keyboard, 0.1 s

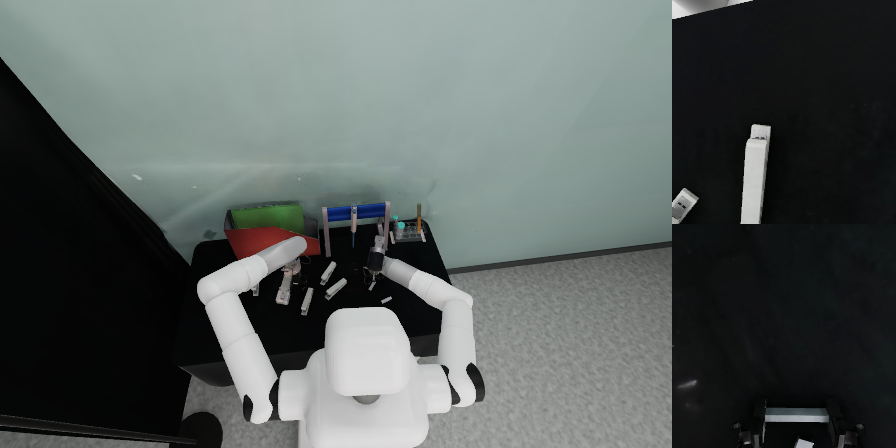R 149 1231 660, 7 97 25, 97 0 -24, 48. L -185 1143 568, -1 100 -7, -99 0 14, 44. Camera 1247, -2 79 62, 100 2 0

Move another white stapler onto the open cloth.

R> x4 L> d8 f2 s1 e1 x1
